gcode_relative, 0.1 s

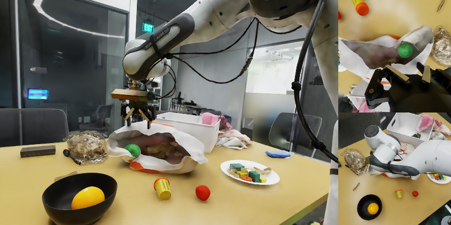R 669 -32 162, 9 -19 -98, 91 43 0, 88. Camera 101 481 338, 62 -77 -13, -77 -63 7

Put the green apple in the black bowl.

G91 G1 X0.7 Y5.0 Z-5.8 A-0.1 B0.1 C0.0 S88.0
